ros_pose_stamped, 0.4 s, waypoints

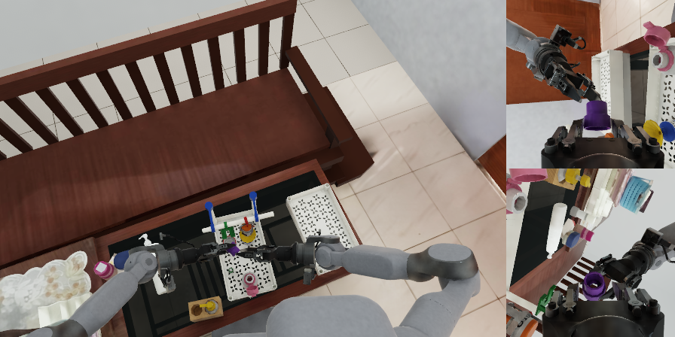R 351 97 256, 11 97 -20, -43 23 87, 49. L 369 129 253, 25 -91 -34, -8 33 -94, 39. Camera 65 52 1461, 44 -1 -90, -3 -100 -1
right_pose: {position: {x: 0.3509, y: 0.0969, z: 0.2557}, orientation: {x: -0.136, y: 0.762, z: 0.606, w: 0.183}}
right_gripper: {position: 0.0486}
left_pose: {position: {x: 0.3695, y: 0.1285, z: 0.2533}, orientation: {x: -0.108, y: 0.812, z: -0.568, w: 0.080}}
left_gripper: {position: 0.0390}

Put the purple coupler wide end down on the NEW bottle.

right_pose: {position: {x: 0.3534, y: 0.1083, z: 0.2526}, orientation: {x: -0.133, y: 0.764, z: 0.605, w: 0.183}}
right_gripper: {position: 0.0480}
left_pose: {position: {x: 0.3694, y: 0.1287, z: 0.2532}, orientation: {x: -0.109, y: 0.812, z: -0.568, w: 0.080}}
left_gripper: {position: 0.0000}
